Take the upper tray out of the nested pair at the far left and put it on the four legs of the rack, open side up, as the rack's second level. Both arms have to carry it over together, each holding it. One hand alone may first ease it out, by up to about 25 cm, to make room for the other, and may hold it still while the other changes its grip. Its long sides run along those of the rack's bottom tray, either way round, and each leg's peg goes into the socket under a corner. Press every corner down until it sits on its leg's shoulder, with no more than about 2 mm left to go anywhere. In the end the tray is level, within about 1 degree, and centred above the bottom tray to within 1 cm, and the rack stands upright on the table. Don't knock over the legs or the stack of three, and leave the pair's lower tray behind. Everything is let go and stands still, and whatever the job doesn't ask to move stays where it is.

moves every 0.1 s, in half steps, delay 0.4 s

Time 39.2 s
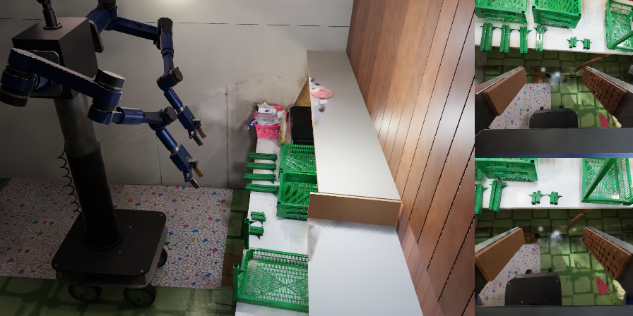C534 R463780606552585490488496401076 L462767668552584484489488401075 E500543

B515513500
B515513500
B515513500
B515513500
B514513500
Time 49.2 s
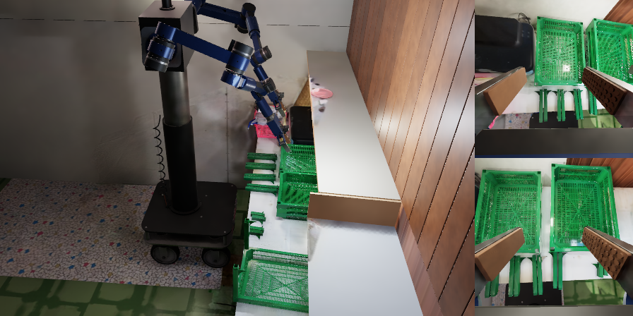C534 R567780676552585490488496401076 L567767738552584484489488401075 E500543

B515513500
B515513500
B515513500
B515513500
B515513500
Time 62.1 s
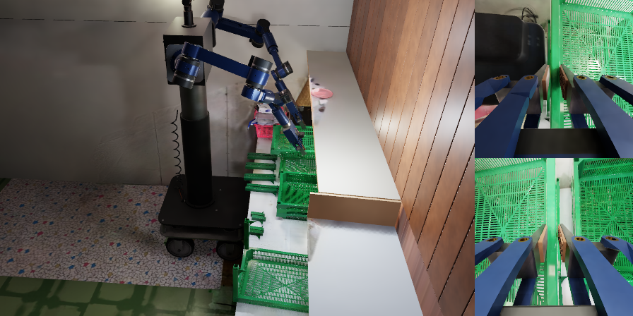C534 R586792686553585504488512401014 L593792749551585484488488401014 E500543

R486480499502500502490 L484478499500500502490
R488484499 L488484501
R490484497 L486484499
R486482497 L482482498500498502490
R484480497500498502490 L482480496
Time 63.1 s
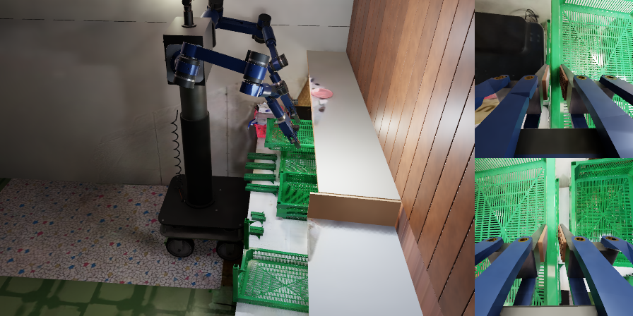C534 R578782686550586505490512401014 L584782749549586485490488401014 E500543

R481486494500498500490 L477484494
R484488495 L482488496500498502490
R485488493 L484490495
R484488495 L481488494
R484490495500498500490 L481488494500498500490
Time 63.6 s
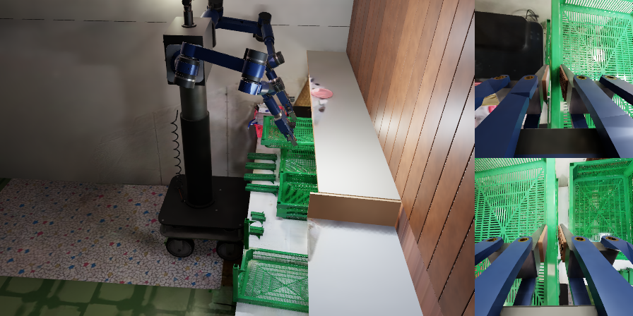C534 R573778685550586506490512401014 L579778748549586486491488401014 E500543

R486492495 L482490496
R487492493 L484492495
R490492495 L486494495498498500490
R492494499 L490494497
R492496499 L492494497
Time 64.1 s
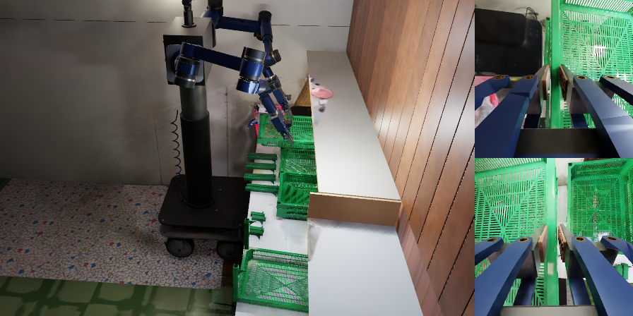C534 R569775684550586506491512401014 L574775746549586486492489401014 E500543

R492496497 L490494497
R492496497502498500490 L490496497
R492496497 L492496497
R494496497 L492496497
R496496498 L494496497500498500490
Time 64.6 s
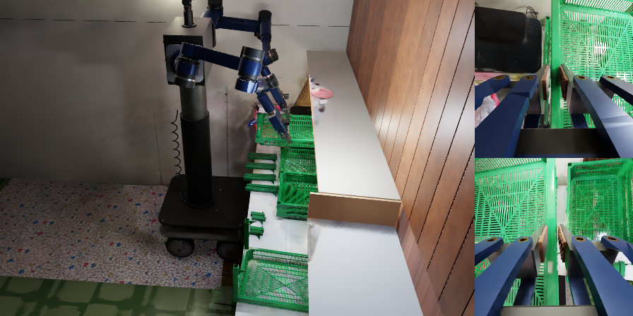C534 R566774683550586506492512401014 L571773746549586486493488401014 E500543

R496498498 L494498499
R494498499 L494498499
R496498498 L496498498
R496498498 L496498498
R496498498 L496498498
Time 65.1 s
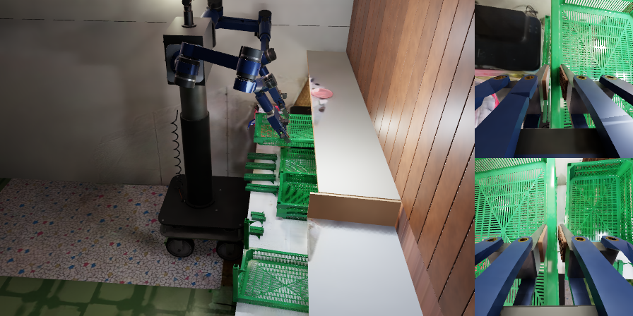C534 R564773682550586507493512401014 L569772744549586486494488401014 E500543

R496498500 L496498498
R496498500 L496498498
R498498498 L496498498
R498498498 L496498500
R496498498 L496498500
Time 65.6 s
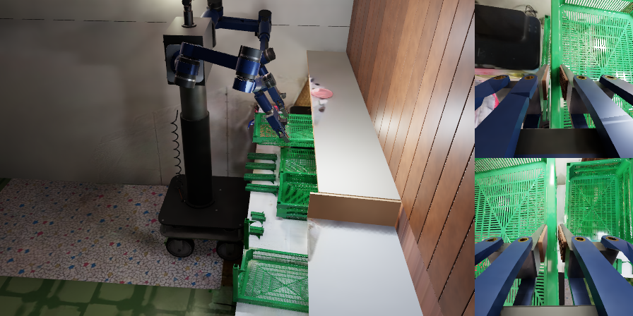C534 R563772681550586507493512401014 L568771744549586487494488401014 E500543

R496498498 L496498498
L496498498
R498500500 L496498498
R496498500 L496498498
hold
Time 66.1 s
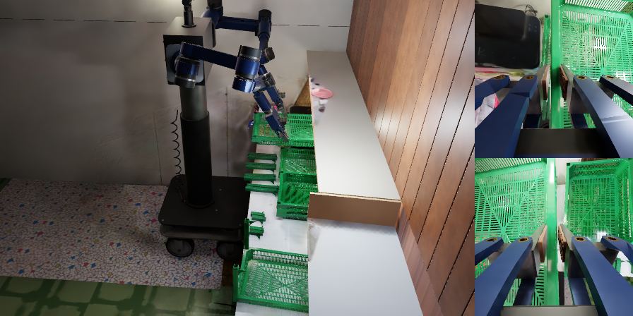C534 R562771681550586507493512401014 L566771744549586486494488401014 E500543

hold
hold
hold
B500497500
B501492499
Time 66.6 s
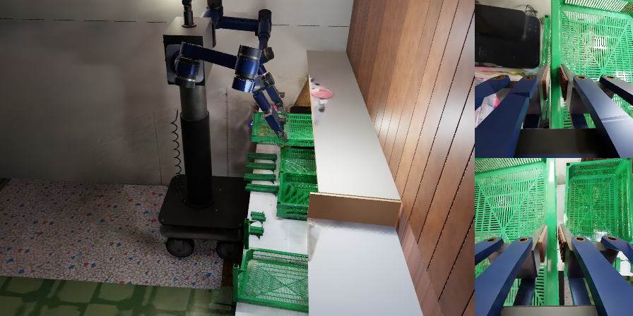C534 R562771681550586507493512401014 L566770744549586487494488401014 E500543

B501487499
B501483499
B501481499
B501480498
B501480498
B501480498
B501480499
B501481499
B501481498
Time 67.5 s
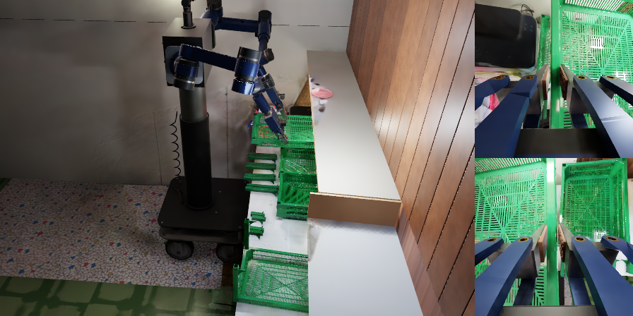C534 R561771675550586507493512401014 L565770738549586487494488401014 E500543

B502481498
B502481498
B502481498
B501480498
B501480498
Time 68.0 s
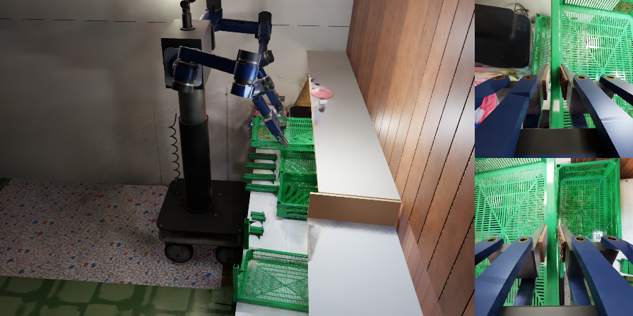C534 R561771669550586507493512401014 L565770732549586487494488401014 E500543

B501480498
B501481498
B501481498
B501481498
B501481498
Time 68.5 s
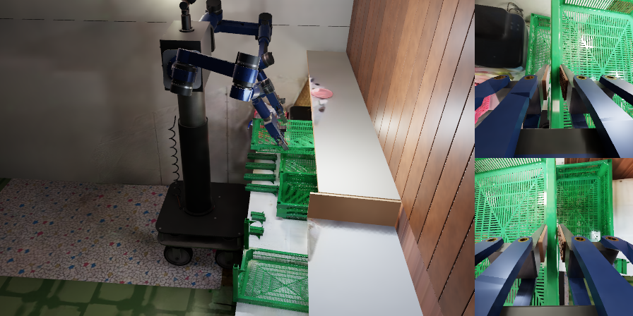C534 R560771662550586507492512401014 L565770725549586486493488401014 E500543

B501480498
B501481498
B502481498
B502481498
B502481498
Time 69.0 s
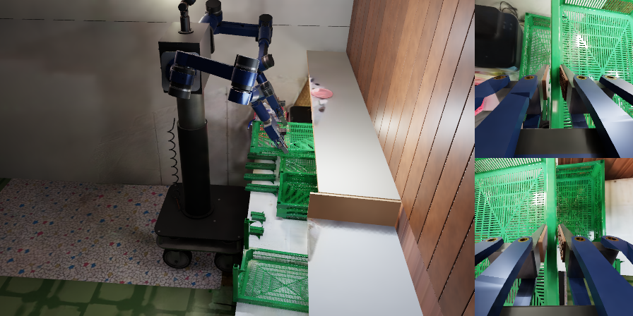C534 R559771656550586507492512401014 L564770719549586486493488401014 E500543

B501480498
B501480498
B501480498
B501480498
B501481498
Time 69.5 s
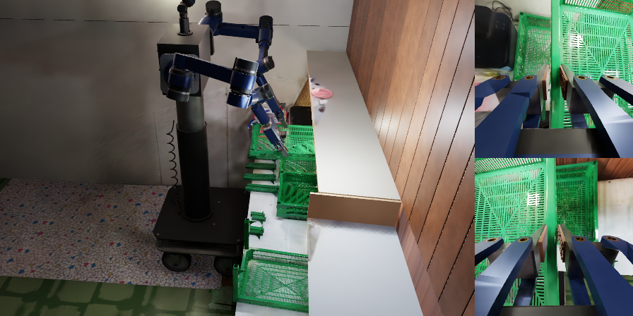C534 R559771649550586506491512401014 L564770711549586486492488401014 E500543

B501481498
B501481498
B501481498
B501481498
B501481498
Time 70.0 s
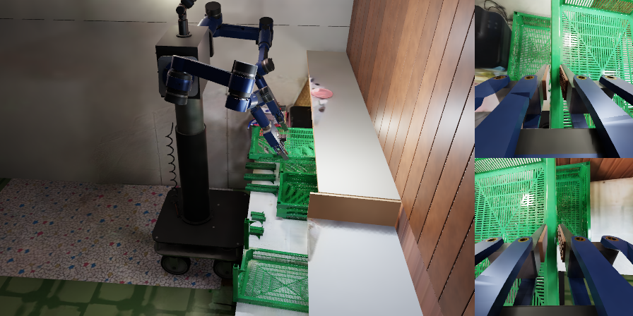C534 R558771642550586506491512401014 L563770705549586486492488401014 E500543

B501481498
B501480498
B502480498
B502480498
B502480498
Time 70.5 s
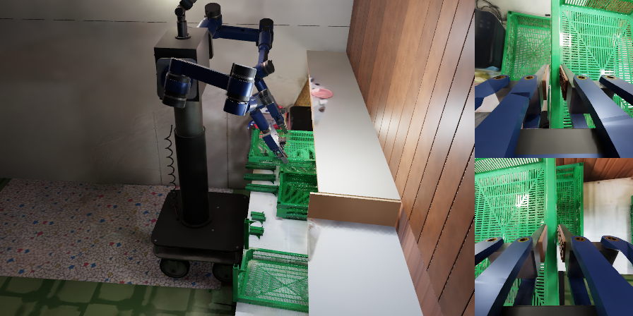C534 R557771635550586506490512401014 L563770698549586485492488401014 E500543

B501481498
B501481498
B501481498
B501481498
B501481498
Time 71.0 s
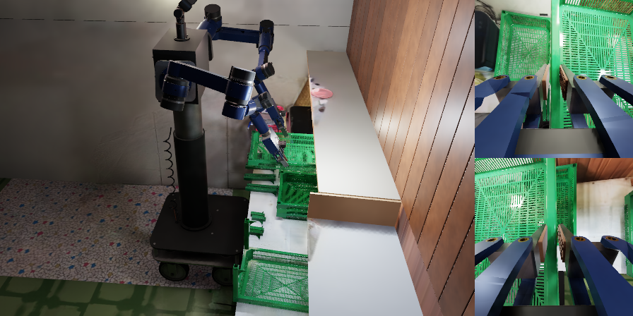C534 R556771628550586506490512401014 L562770691549586485491488401014 E500543

B501481498
B501481498
B501480498
B501480498
B501480498
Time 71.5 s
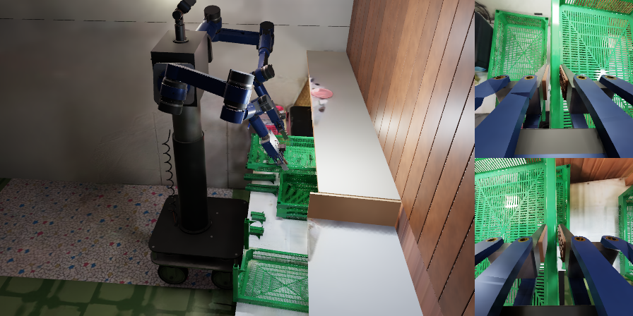C534 R556771622550586505489512401014 L562770684549586485491488401014 E500543

B501480499
B501481499
B501481498
B501481498
B501481498
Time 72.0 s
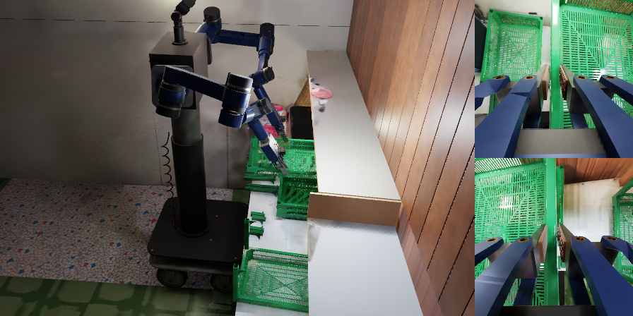C534 R555771615550586505489512401014 L561770678549586485490488401014 E500543

B501481498
B501481498
B501481498
B501480498
B501480498
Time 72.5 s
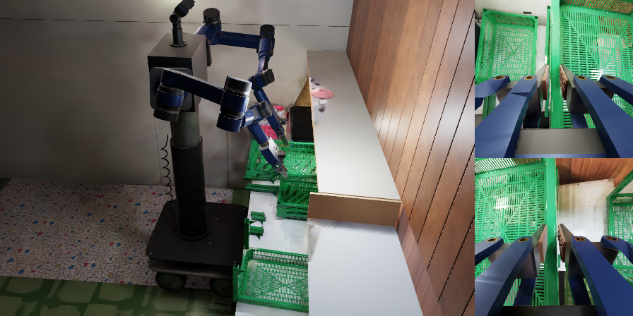C534 R554771609550586505489512401014 L561770671549586485490488401014 E500543

B501480498
B500481498
B500481498
B500481498
B500481498
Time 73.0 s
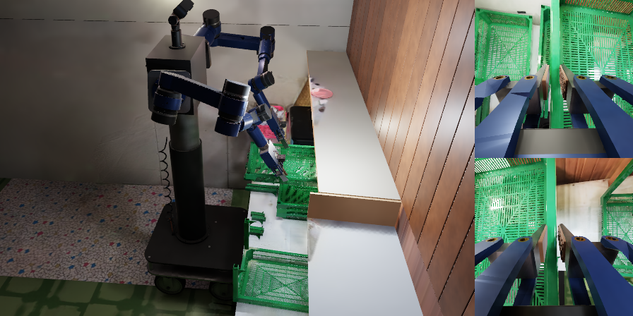C534 R553771602550586505488512401014 L560770664548586484489488401014 E500543

B500480498
B500480498
B500480498
B500481498
B500481498
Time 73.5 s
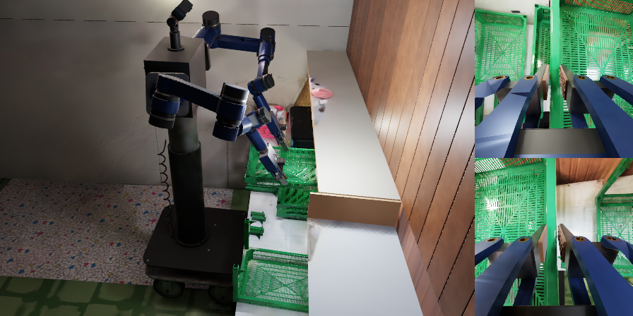C534 R552771596550586505488512402014 L559770658548586484489488401014 E500543

B500481498
B500481498
B500480498
B500480498
B500480498
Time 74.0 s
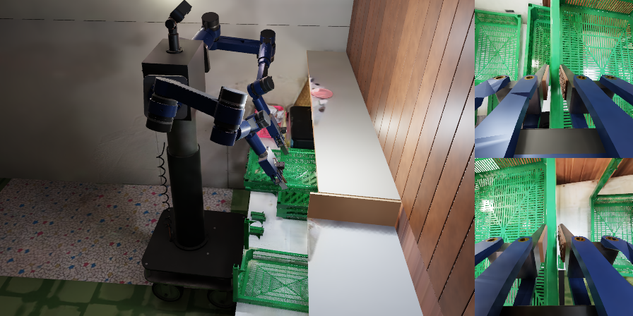C534 R551771589551586504487512402014 L559770651548586484489488401014 E500543

B500481498
B500481498
B500481498
B500481498
B500480498
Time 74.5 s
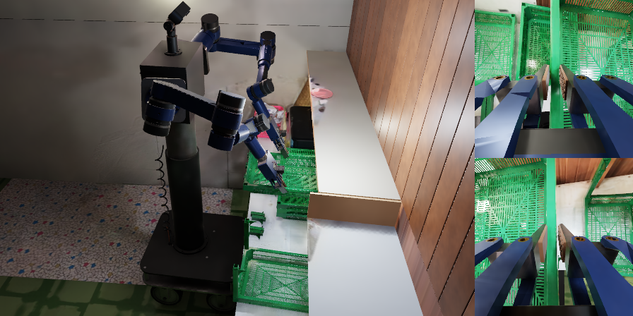C534 R550771582551586504487512402014 L558770644548586484488488401014 E500543

B500480498
B500480498
B500481498
B500481498
B500481498
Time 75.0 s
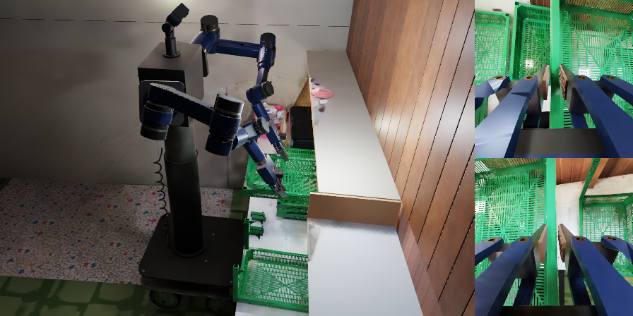C534 R549771575551586504486512402014 L557770637548586484488488401014 E500543

B500481498
B500480499
B500480498
B500480498
B500481498
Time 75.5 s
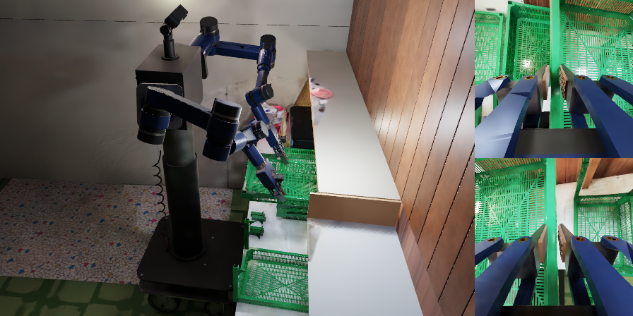C534 R548771569551586504486512402014 L556770631548586483487488402014 E500543

B500481498
B500481498
B500481498
B500480498
B500480498
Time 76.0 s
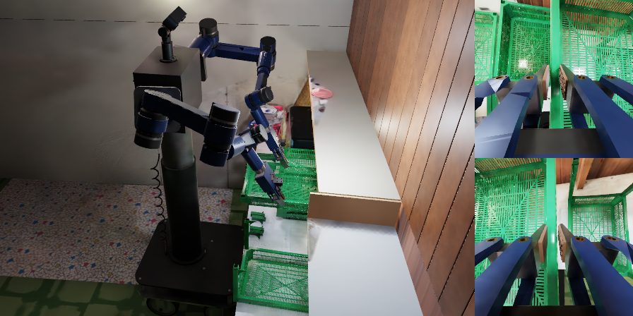C534 R547771562551586503486512402014 L556770624548586483487488402014 E500543

B500480498
B500481498
B500481498
B500481498
B500481498
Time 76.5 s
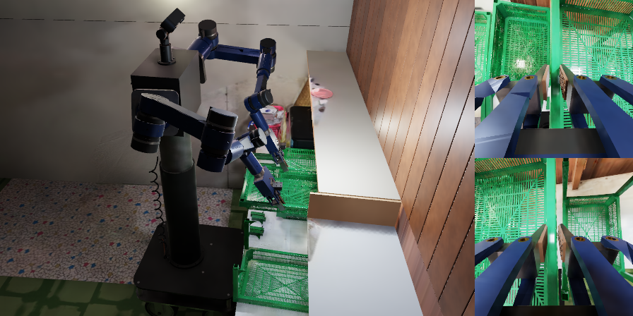C534 R546771556551586503485512402014 L555770618548586483486488402014 E500543

B500480498
B500480498
B500480499
B500480499
B500481498
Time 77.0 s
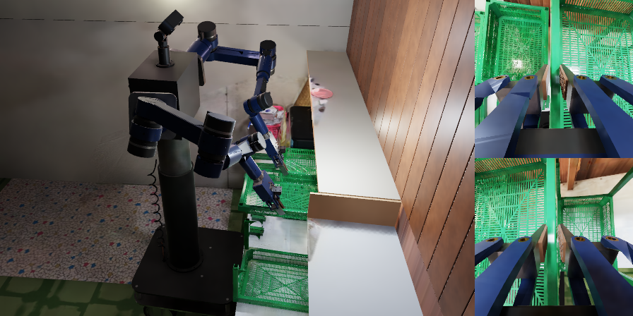C534 R545771549551586503485512402014 L554770612548586483486488402014 E500543

B500481498
B500481498
B500481498
B500481498
B500480498
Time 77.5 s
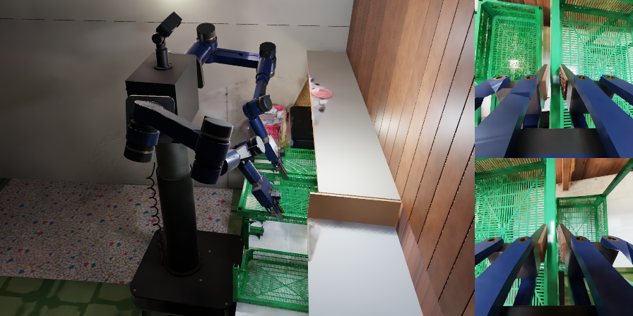C534 R543771542551586503484512402014 L553770604548586483486488402014 E500543

B500480498
B500480498
B500480498
B500481498
B500481498
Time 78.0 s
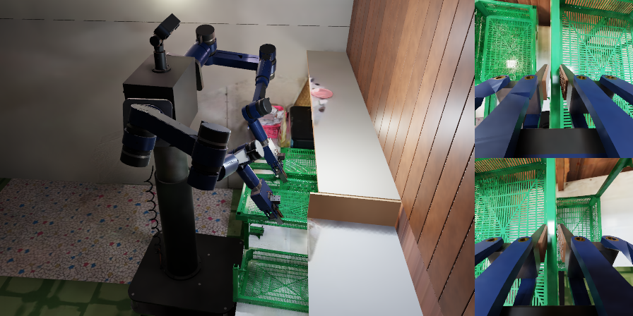C534 R542771536551586503484512402014 L552770598548586482485488402014 E500543

B500481498
B500481498
B500481498
B500480498
B500480498
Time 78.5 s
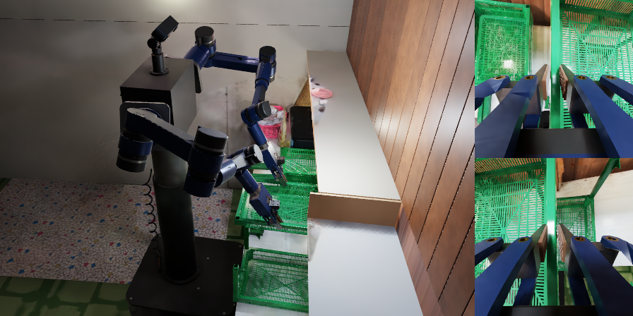C534 R541771529551586502483512402014 L551770591548586482485488402014 E500543

B500480498
B500480498
B500481498
B500481498
B500481498
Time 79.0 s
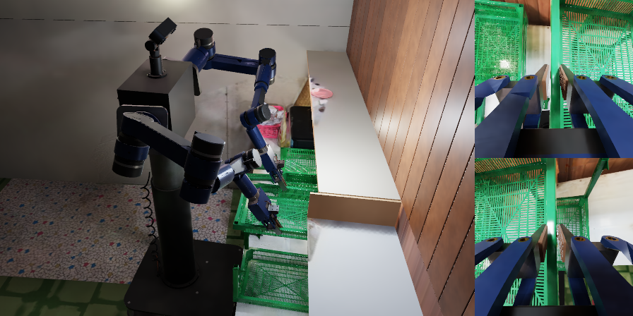C534 R540771522551586502483512402014 L550770584548586482484488402014 E500543

B500481498
B500481498
B500480498
B500480498
B500480498
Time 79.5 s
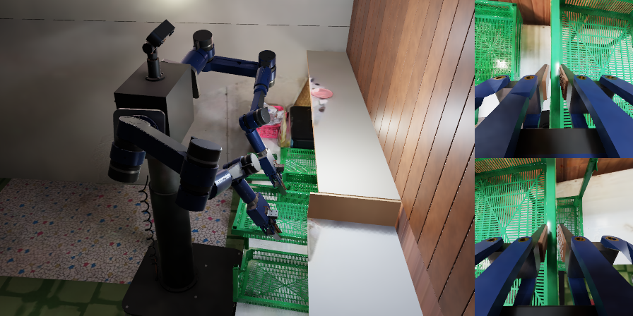C534 R538771516551586502483512402014 L549770578548586482484488402014 E500543

B500480498
B500481498
B500481498
B500481498
B500481498
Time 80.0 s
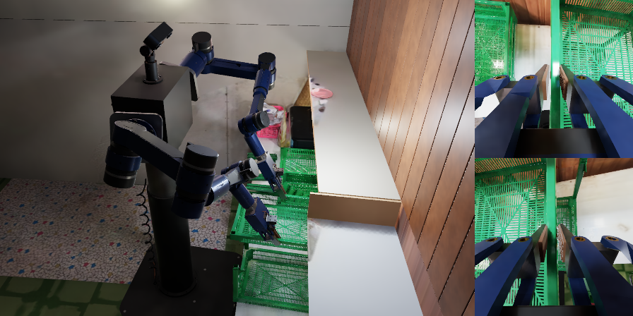C534 R537771510551586502482512402014 L548770572547586481483488402014 E500543

B500481498
B500480498
B500480498
B500480498
B500480498
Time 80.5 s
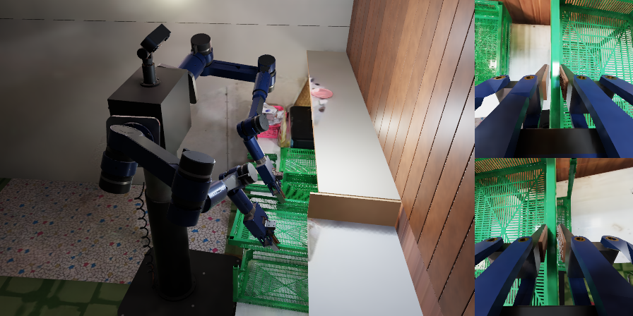C534 R536771502551586502482512402014 L547770564547586481483488402014 E500543

B500481498
B500481498
B500486499
B500491499
hold
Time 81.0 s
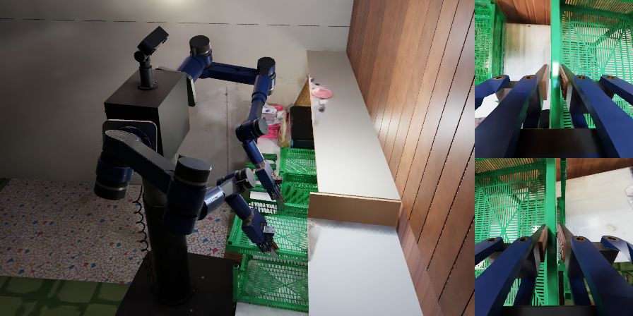C534 R534771496551586501481512403014 L546770558547586481483488402014 E500543

hold
hold
hold
R509502494 L509502496500498498490
R518504490 L517504492
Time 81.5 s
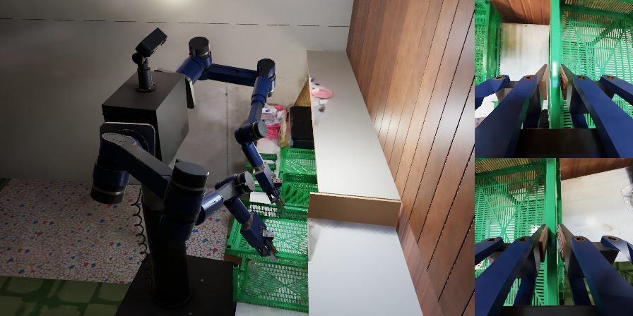C534 R533771493551586501481512403014 L545770554547586481482488402014 E500543

R518504490 L516504490
R515504493 L516504490
R513508493 L513508493
R509510494500498500490 L509510496
R507510496 L507510496
R507510496 L507510496
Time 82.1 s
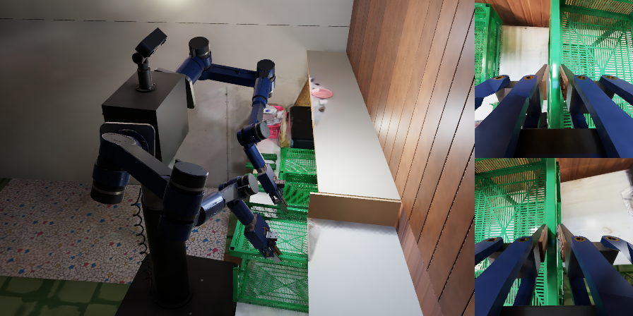C534 R537771491551586501481512403014 L549771552548586481483488402014 E500543

R507508496 L507508496
R505506497 L505508497
R503506497 L503506497
R500506500 L500506500
R500506500 L500506500
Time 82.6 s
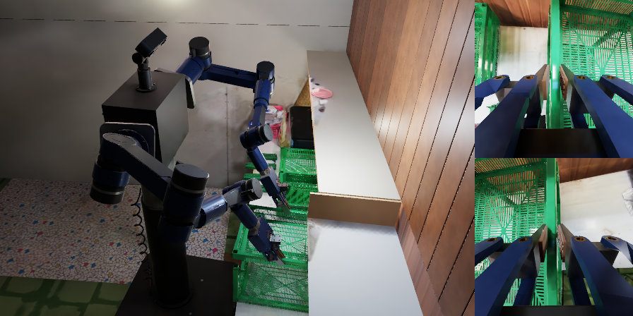C534 R540774489551586502482513402014 L551773551548586481483488402014 E500543

R500508500 L500508500
R500508500 L500508500
R500506500 L500506500
R500506500 L500504500
R500506502 L500506500
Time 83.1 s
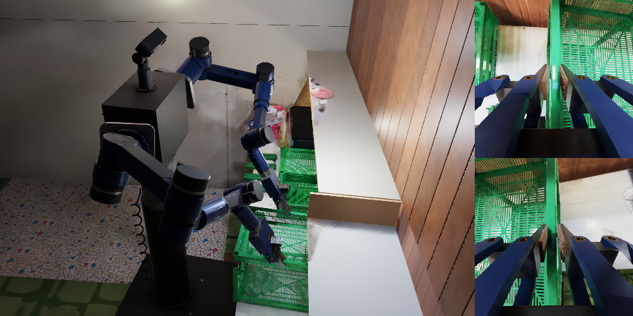C534 R540775489551586502482513402014 L551774551548586481483488402014 E500543

R500504502 L500506500
R500504500 L500504500
R500506500 L502504500
R500506500 L500506500
R500506500 L500506500
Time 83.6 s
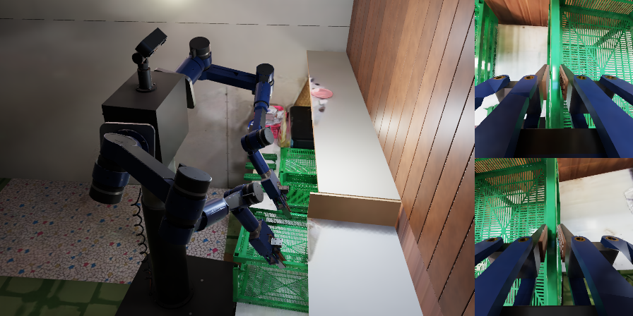C534 R540777489551586502482513402014 L551776551548586481483488402014 E500543

R500506500 L500506500
R498504500 L500506500
R500504500 L500506500
hold
hold
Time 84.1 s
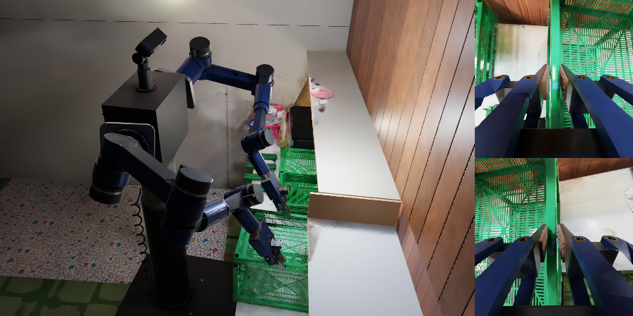C534 R540778489551586502482513402014 L551777551548586481483488402014 E500543

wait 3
R498508502500500498490 L498506502
R497512503 L498512502
R495512505 L498512502500500498490
R498508502 L498506500
R498508500 L498508500
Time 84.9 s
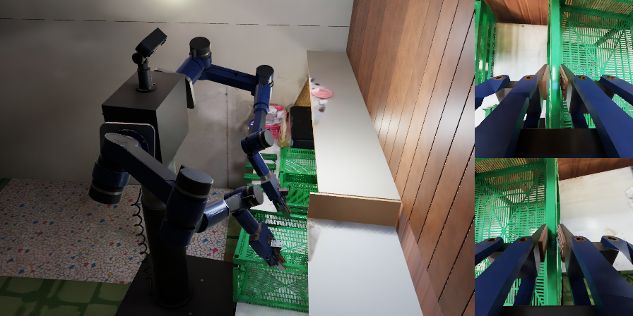C534 R540779489552586502482513402014 L552778551549585481483488402014 E500543

R498508500 L500510500
R500510500 L498510500
R500510500 L500508500
R498506502 L500506500
R498506500 L500506500
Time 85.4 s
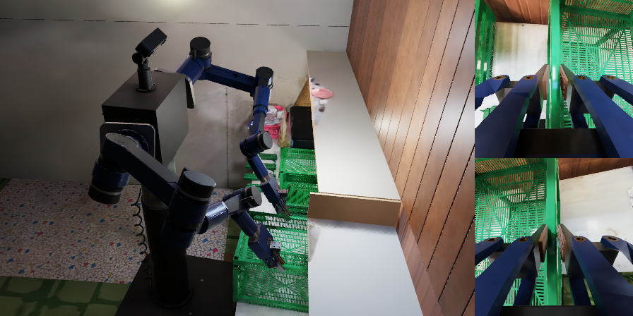C534 R540781489552586501482513402014 L551780551549585481483488402014 E500543

R500506500 L500506500
R500506500 L500506500
R500506500 L500506500
R500504500
R500504500 L500504502
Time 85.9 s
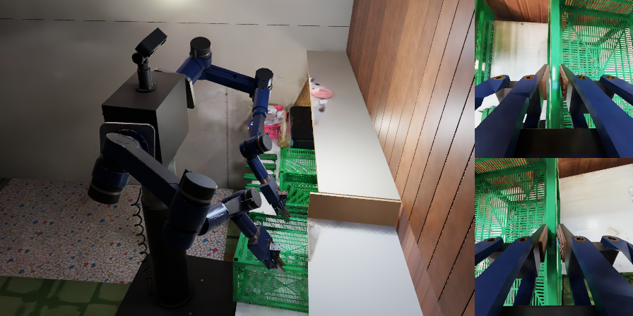C534 R540783489552586501482513402014 L551782551549585481483488402014 E500543

R500504500 L500506500
R500504502 L500504500
R500506500 L500504500
R498506500 L500504500
R498504500 L500504500
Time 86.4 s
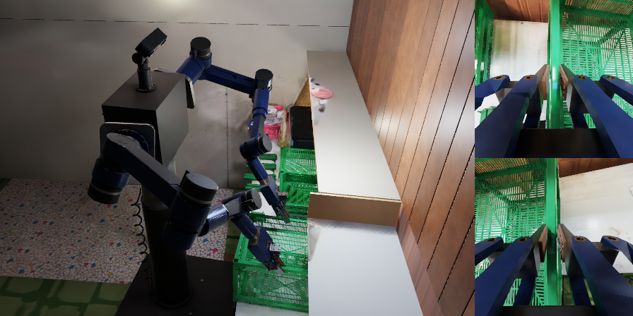C534 R540784489552586501482513402014 L551784551549585481483488402014 E500543

R500504500 L500506500
R500506500 L500506500
R500506500 L500506500
R500504502 L500504500
hold
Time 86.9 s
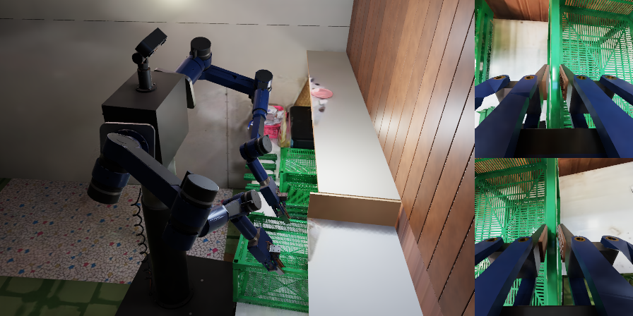C534 R540785489552586501482513402014 L551785551549585481483488402014 E500543

hold
hold
hold
R500502500 L500502500
R500504500 L500504500
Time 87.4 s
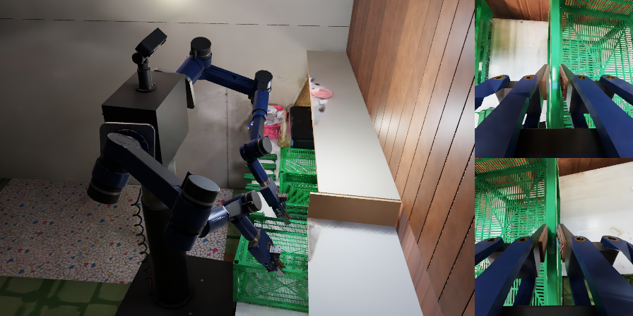C534 R540786490552586501482513402014 L551785551549585481483488402014 E500543

R500506500 L500506500
R498506500 L500506500
R498504500 L498506500
R500504500 L498504500
hold
R498504500 L498504500
R496504501 L496506501
R496504501 L496506501
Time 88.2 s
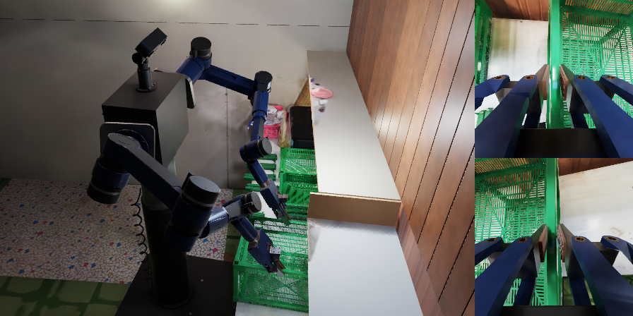C534 R540787489552585501482513402014 L551786551549585481483488402014 E500543

R496506501 L496504501
R498504500 L498504500
R498504498 L498504500
R498504498 L496504501
R498504500 L496504501
